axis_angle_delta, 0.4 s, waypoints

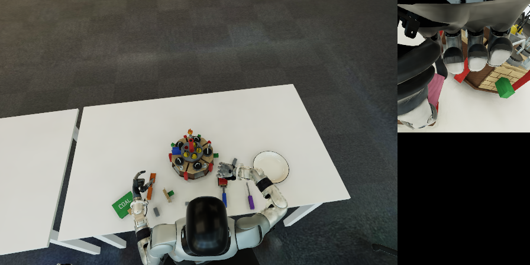R 316 -111 61, 31 -11 -95, -23 -97 4, 38, tips -14 -72 137, -15 -123 135, 2 -82 86, 16 -84 82, 28 -86 76. L 297 258 116, 71 -69 15, 70 71 -5, 49, tips 13 67 138, 10 129 135, 17 82 84, 30 83 78, 44 87 71. Camera -136 10 1121, 56 0 -83, -2 -100 -2

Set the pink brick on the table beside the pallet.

right position: 0.6 -1.2 2.0; rotation: 0.08 -0.11 -0.99 19.2; gripper: 0.0; ring: 0.0 0.0 0.0
left position: 0.0 0.0 0.0; gripper: 4.8; thumb: 0.0 -0.1 0.0; index: 0.0 0.1 0.0
